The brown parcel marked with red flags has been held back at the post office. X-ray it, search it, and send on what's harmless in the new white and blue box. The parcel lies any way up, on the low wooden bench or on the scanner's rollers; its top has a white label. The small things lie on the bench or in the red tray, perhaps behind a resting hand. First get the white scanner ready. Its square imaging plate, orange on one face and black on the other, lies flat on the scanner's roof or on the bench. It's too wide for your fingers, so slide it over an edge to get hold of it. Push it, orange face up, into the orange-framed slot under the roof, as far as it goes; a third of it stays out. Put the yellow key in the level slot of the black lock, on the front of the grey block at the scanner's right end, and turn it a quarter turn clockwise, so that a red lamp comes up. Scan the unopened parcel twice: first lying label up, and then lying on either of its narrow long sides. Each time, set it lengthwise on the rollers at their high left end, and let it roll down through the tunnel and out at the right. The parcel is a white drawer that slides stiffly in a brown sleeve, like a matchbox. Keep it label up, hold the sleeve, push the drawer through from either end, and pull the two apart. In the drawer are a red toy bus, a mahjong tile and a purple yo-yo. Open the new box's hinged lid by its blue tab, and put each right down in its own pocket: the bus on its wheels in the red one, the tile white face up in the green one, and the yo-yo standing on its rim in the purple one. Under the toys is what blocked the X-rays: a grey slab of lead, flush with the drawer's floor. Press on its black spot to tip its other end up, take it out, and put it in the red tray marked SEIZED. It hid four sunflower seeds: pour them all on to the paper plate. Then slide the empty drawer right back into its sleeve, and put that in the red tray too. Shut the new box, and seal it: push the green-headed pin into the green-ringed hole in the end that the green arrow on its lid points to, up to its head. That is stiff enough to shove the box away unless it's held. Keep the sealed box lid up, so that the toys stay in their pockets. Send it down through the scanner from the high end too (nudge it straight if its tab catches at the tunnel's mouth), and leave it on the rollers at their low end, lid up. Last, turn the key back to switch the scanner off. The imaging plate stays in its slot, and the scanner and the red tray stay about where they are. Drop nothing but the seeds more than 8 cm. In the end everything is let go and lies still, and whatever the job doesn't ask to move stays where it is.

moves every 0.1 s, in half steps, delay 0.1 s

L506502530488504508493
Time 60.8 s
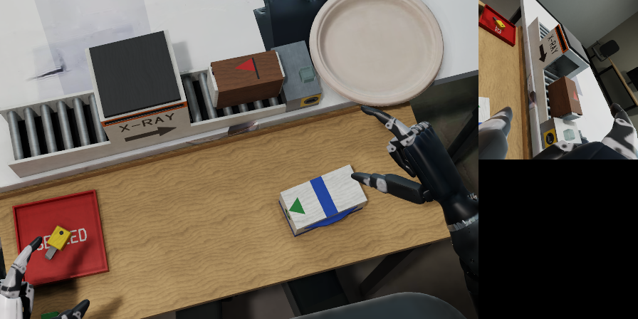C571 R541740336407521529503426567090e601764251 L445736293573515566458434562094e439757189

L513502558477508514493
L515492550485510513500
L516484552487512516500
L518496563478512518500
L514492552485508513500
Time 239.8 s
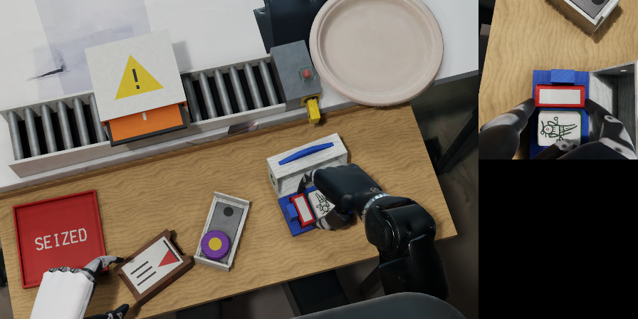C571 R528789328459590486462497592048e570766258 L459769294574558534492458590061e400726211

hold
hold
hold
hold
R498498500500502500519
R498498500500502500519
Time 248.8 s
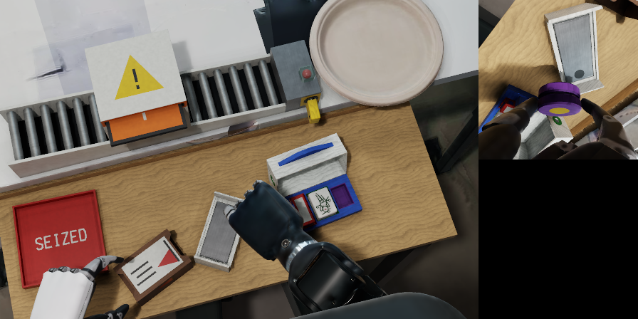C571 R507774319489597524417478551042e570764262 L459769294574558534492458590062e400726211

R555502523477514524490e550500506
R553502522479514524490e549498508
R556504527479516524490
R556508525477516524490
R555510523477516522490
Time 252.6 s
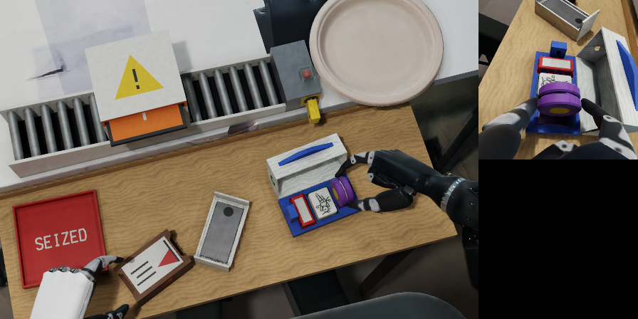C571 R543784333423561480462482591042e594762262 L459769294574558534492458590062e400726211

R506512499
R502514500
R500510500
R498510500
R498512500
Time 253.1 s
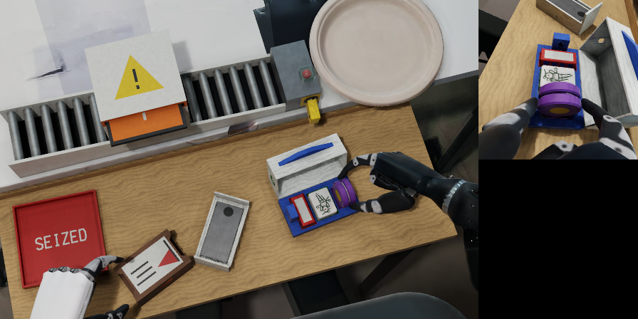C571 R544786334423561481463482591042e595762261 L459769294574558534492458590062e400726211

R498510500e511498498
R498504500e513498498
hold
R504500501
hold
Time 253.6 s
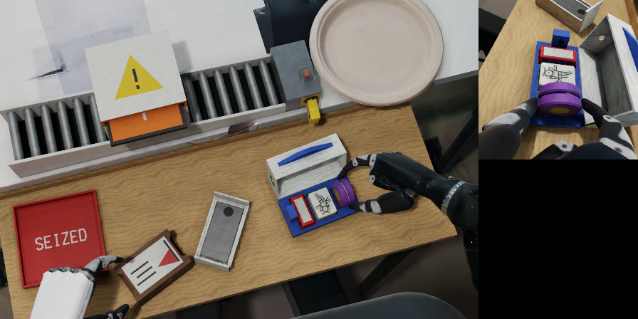C571 R544787334423561481463481591042e596762262 L459769294574558534492458590062e400725211

hold
R500502500 L508500502506512509500
R500502500 L514500501515522519500
R500502500500502500516 L518500503518526524500
R500502500500502500516 L516502503516526523500
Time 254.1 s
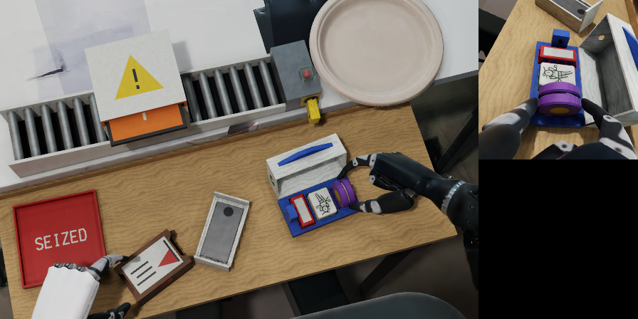C571 R544787334423561481463481591042e596762261 L461769295571563531507450586062e400725213

R500502498500500500514 L516502503516528523500
R498500500500500502505 L515502505517528526500
L513502507517526526500
Re512496502 L515500507518526524500
R510472500e526490505 L515500507518526524500
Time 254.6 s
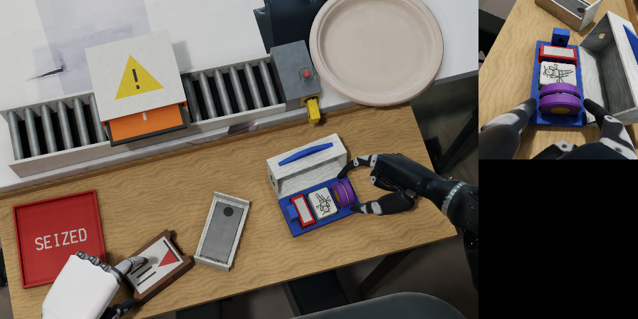C571 R543787334422560481464481591047e597762261 L465769296563573525538442572062e399723219

R528446501 L515500507516526523500
R526454505 L509500506510516514500
R511464496507498497506 L509500506511518514500
R497464485507496495506 L513502505514524521500
R472456476515494495515 L515500507515524519500
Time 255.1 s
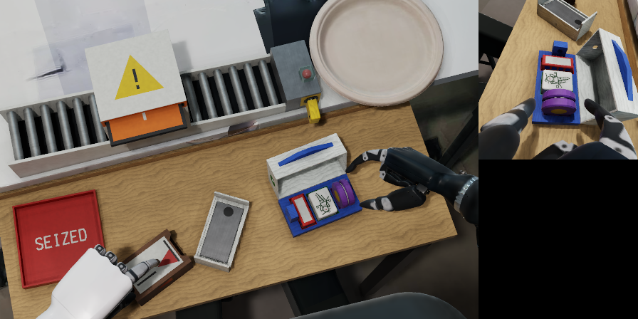C571 R546777333423561482462480590050e600761261 L467769296554581524561443556062e398721224

R454458473520492494514 L512498511515520517500
R445462469519490496508 L511500508513518517500
R432470475517490495512 L513500507511518514500
R424478481517492495512 L513502507511518514500
R415478486519490498507 L513502507511518516500
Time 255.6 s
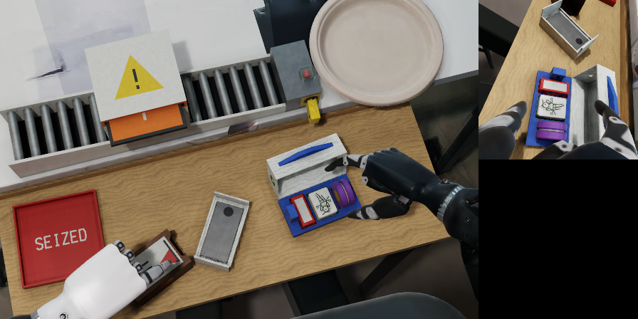C571 R535771327430570488455469584070e597762260 L469770298546585525576448538062e398720229

R441480491512492500500 L509500504506512509500
R440486496511492498511 L509500506506512509500e499484528
R431494501513492494511 L511504506510516514500e499480535
R413490497517490495506 L513498509513518515500
R439488498512492500500 L508494510511512508500
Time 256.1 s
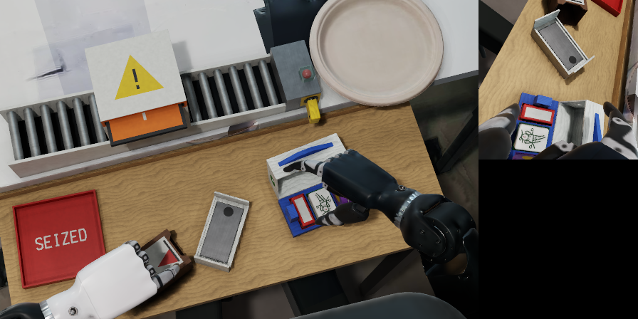C571 R520770326435576493448463577079e589763262 L471770299539588526586455524062e398717235

R439494500510492500508 L511498508508512510500
R430504505513490494508e448500516 L513504507510516514500
R414506504518486493505 L517502507511518514500e505482540
R433496499511490498500 L511502506506512509500e502480533
R438502504511490498500 L510500510508512510500
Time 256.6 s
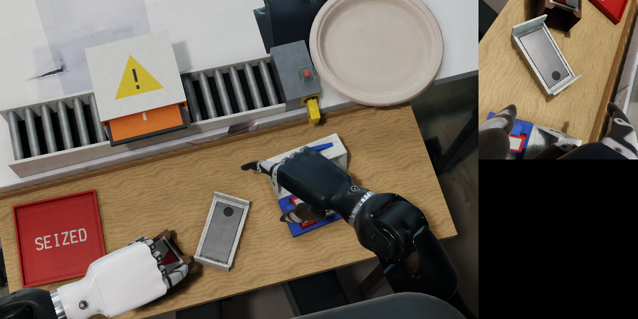C571 R508772327439579496441458570084e580764264 L473771300534590528591461513062e399715240

R433514511514490492500 L512500512512516512500
R422520511516486491500 L518504510513518515500
R440504503511490496500 L513502507508512510500
R446510508511490496500 L517504507508514512500e511482539
R440524515516488493500 L520510512511520516500e515478550
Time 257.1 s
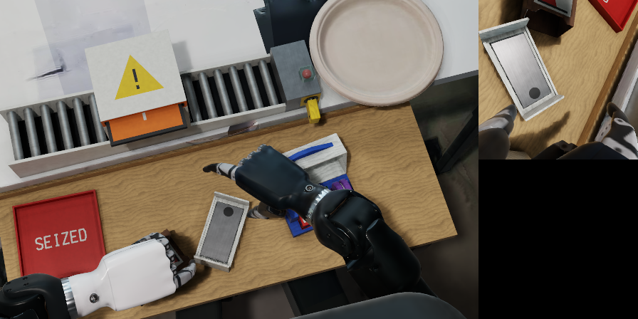C571 R495776330444583500434456561084e572762268 L476771302529590533595470499062e401713246

R441524511514488492500 L522506514511520516500
R462504505507492497500 L532510523515520517500
R482492501 L541520522516524521500
R492494500 L536516515510518514500
R492496498 L532512512507512507500e524492543
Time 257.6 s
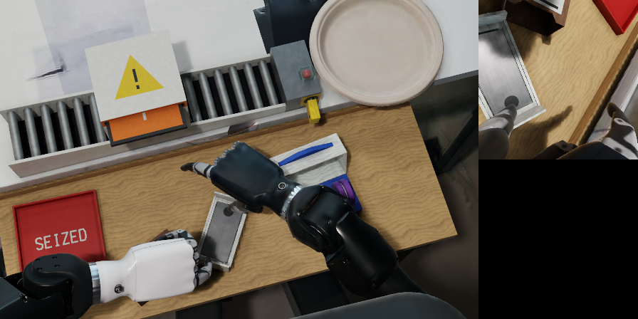C571 R488780332448585503429455555084e568760272 L483775306521590539597486478062e406711257

R493496497 L526516511507508507500e525492539
R493496497 L527516509506508509500
R494496497 L527512509505508507500
R496498499 L521510506503506505500
L517510505503506505500
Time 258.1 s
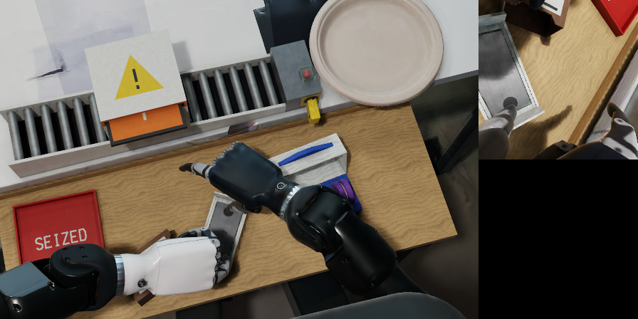C571 R488780332448585503429455554084e568760272 L487778308519589541596492473062e410711264

L514510503503506505500
L513510505503504505500e516494523
L513510505501504504500e518492524
Re509498506 L511508504
Re509498506 L507502503
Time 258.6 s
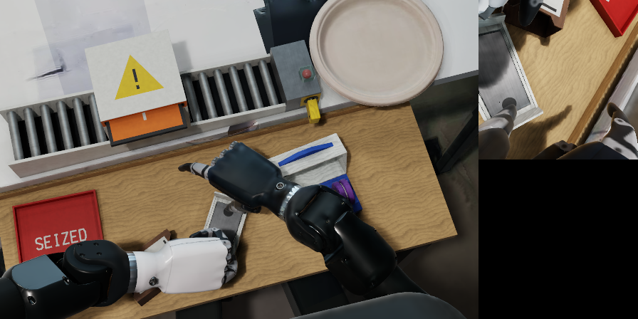C571 R487780331447585503429454554084e568760272 L490780309517589543595497469062e413711268

R505500505 L504502499
R509500508
R506500503
hold
hold
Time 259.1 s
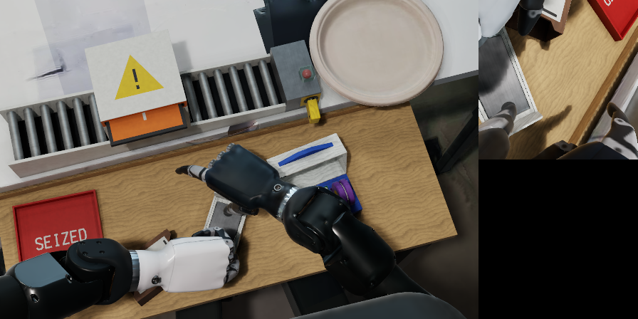C571 R487780331448585502429455553084e568759273 L491780309517589542595497469062e414711269

hold
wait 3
R500510500
R498518500
R500516500
R499516496
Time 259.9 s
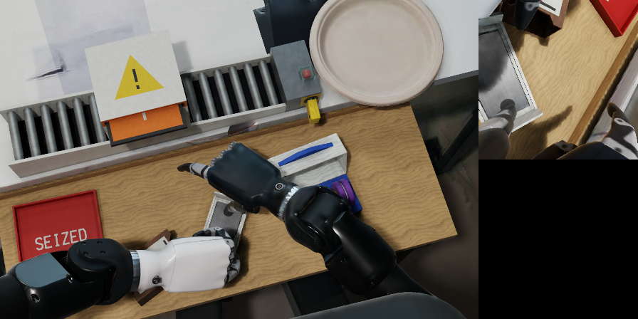C571 R487781332447585503430454554084e568759273 L491780309517589542595497469062e414711269

R497516495
R497520495
R497520495
R497520495
R499520496
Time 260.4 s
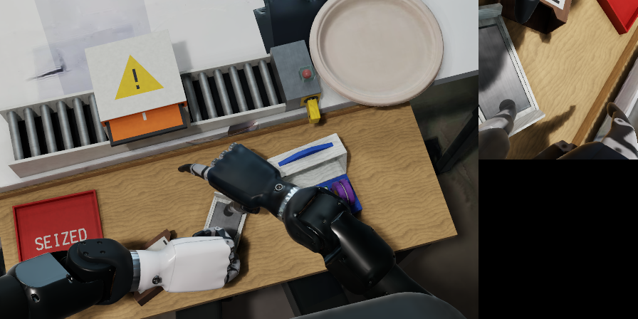C571 R487784333447585504430454554084e568759273 L491780309517589542595497469062e414711269

R499516494
R500512492
R500508492
R498508491
R497508493
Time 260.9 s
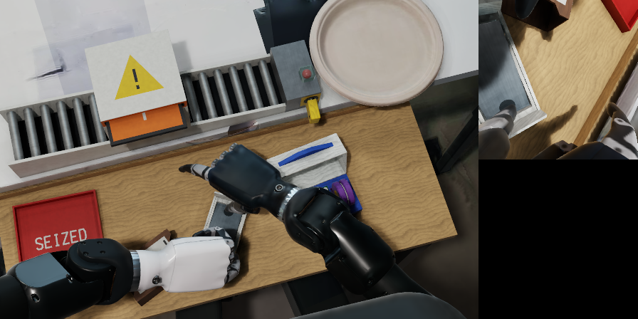C571 R487785333447585504430454554084e568759273 L491780309517589542595497469063e414711269

R497508493
R497506493
R499504496
R499502496
hold
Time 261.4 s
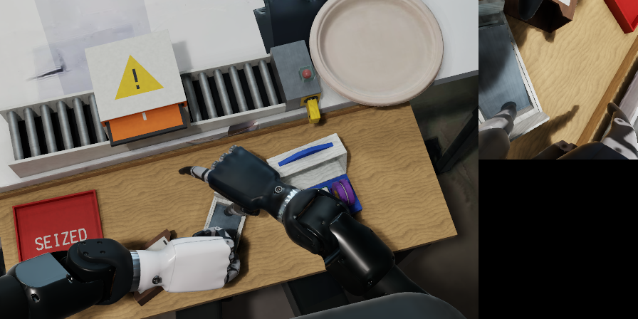C571 R487786332447585503429454554084e568760272 L491780309517589542595497469063e414711269

hold
L503510505502500500500
L504520509
L504524509
L503520505502502500500
L506518501
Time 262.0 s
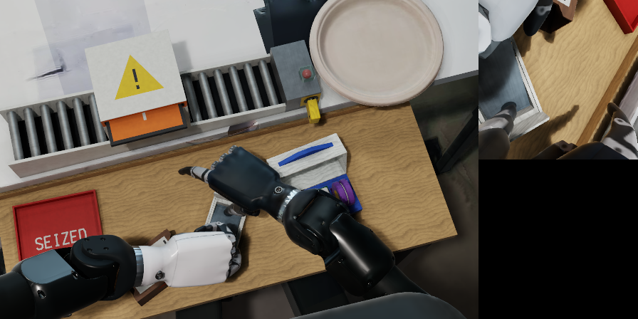C571 R487786332447585503429454554084e568760272 L491783312516588544595498470063e416713270

L506516503
L504516503
L504516503
L502512500
L502508498
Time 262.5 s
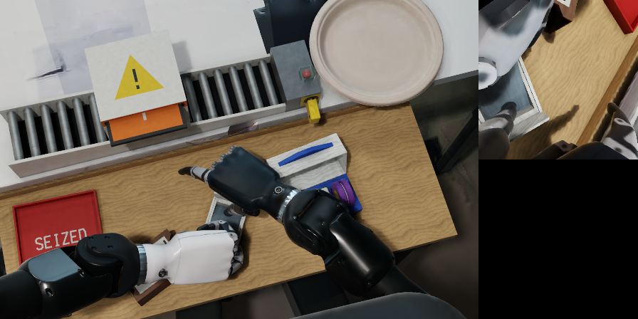C571 R487786332447585503429454554084e568760272 L492786314516588544595498470063e417715271

hold
L500502498500502500460
L501502496500502500460
L501502496500502500460
L500502498500500500462
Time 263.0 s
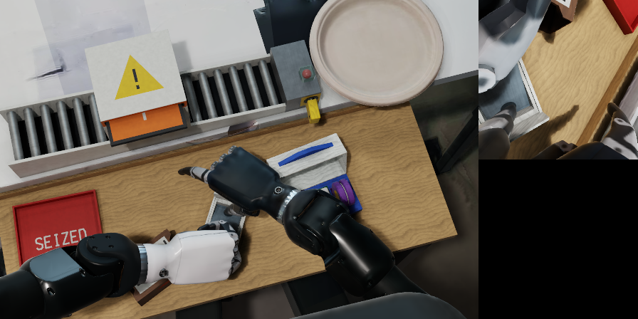C571 R487786332447585503429454554084e568760272 L492786314516588544595498469044e418716271

L500502498500500500462
L500502498500500500462
hold
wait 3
R500470500
R500440500
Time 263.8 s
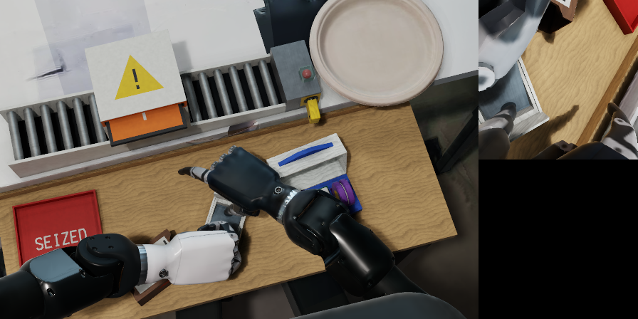C571 R487785331449586502428456554084e568760272 L492786314517588545595498469044e418716271

R499432506
R501446515505502505500
R505460517503502505500
R519468526 L499480496
R532470537 L499464494
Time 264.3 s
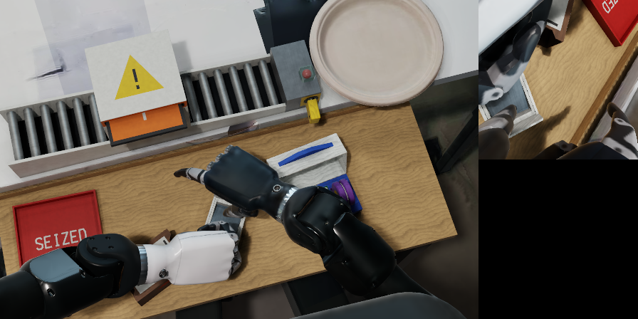C571 R487777329448585499428456553084e569759273 L493786313517588545595498469044e417715270

R537472540506504501500 L497458495
R525478529506504499500 L495468505
R511484518 L495472507
R504486513 L495472505
R504486513 L497472506
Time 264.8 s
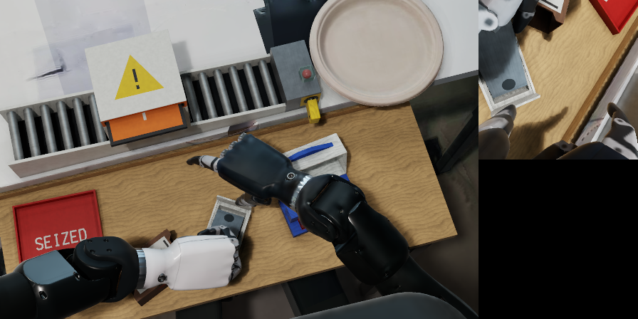C571 R491776333448586501428456554084e571758275 L492782310517589543595498468044e415712270

R504486513 L497472507
R504486513 L497474507e497474507
R502488511 L497474507e497472507
R501492506 L496474509
R501496504 L497480507
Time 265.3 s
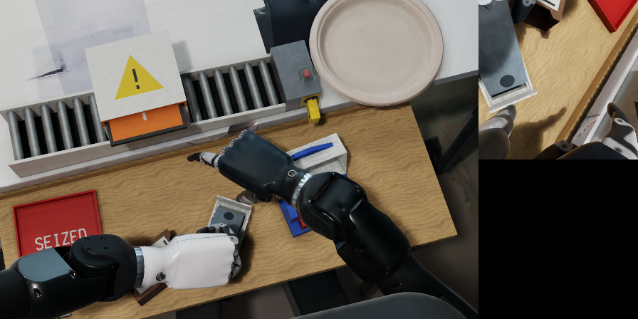C571 R491774334448585502428455553084e571758276 L492777310517589543595498468044e414708271

L497488507
L497492507
L497492507
L497492507
L497492507
L497494506
